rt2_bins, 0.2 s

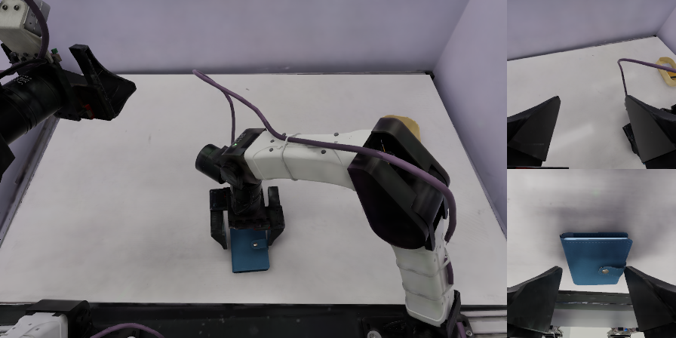R 193 6 26, 1 1 -100, 7 -100 -1, 85. L 311 222 353, 90 -41 -15, -38 -90 19, 92. Camera -123 2 705, 59 -2 -80, -3 -100 0

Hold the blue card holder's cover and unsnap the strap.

0 128 128 128 127 128 128 67 128 128 128 128 128 128 0
